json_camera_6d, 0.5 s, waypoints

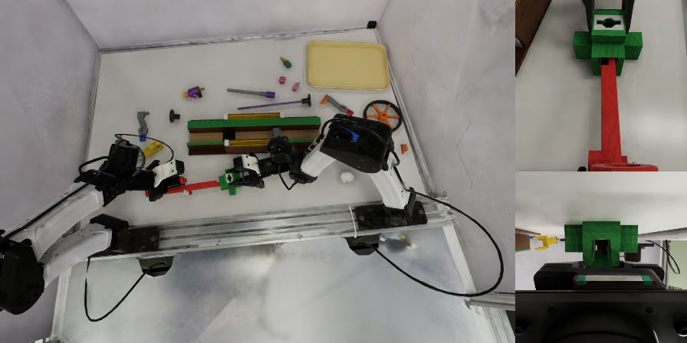R -80 20 887, -94 28 17, 21 91 -35, 34. L -228 34 853, 73 8 67, 23 91 -35, 10. Camera 885, -2 -36 -93
{"right": {"position": [-0.080, 0.020, 0.887], "rotation": [0.256, 0.294, 0.921, 0.205, 0.914, -0.349], "gripper": 0.034}, "left": {"position": [-0.228, 0.034, 0.853], "rotation": [0.641, -0.410, -0.649, 0.226, 0.909, -0.351], "gripper": 0.010}}

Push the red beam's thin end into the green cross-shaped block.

{"right": {"position": [-0.079, 0.020, 0.887], "rotation": [0.256, 0.294, 0.921, 0.206, 0.914, -0.349], "gripper": 0.000}, "left": {"position": [-0.222, 0.035, 0.854], "rotation": [0.638, -0.402, -0.657, 0.210, 0.912, -0.354], "gripper": 0.000}}
